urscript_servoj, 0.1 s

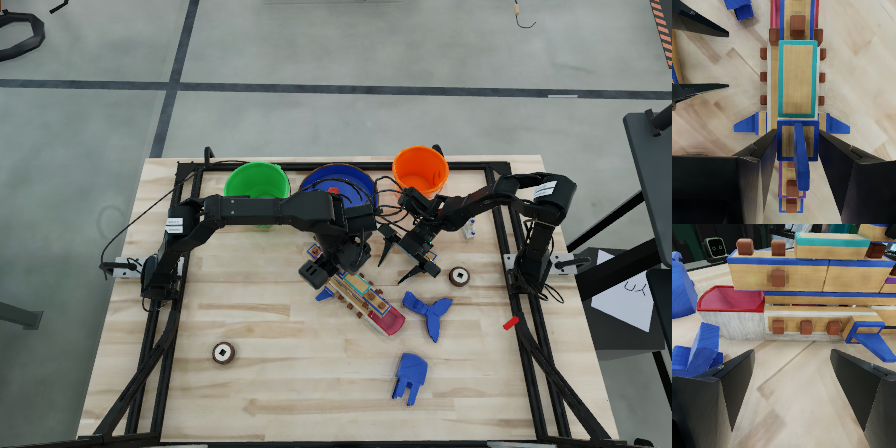R joints -30 106 36 6 -62 -62, 27 -121 46, -64 64 -42, 70 72 3, 63. L joints 7 121 108 -67 11 49, 16 5 125, -18 -19 -97, -72 69 0, 31. Camera -297 9 1021, 43 1 -90, -1 -100 -2
servoj([-0.5311, 1.8567, 0.6337, 0.1131, -1.0809, -1.0779]) # right
rq_move(55) # right
servoj([0.1208, 2.1183, 1.8901, -1.1627, 0.1948, 0.8571]) # left
rq_move(156) # left

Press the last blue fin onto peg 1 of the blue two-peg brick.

servoj([0.1195, 2.1177, 1.8694, -1.1417, 0.1912, 0.8647]) # left
rq_move(204) # left
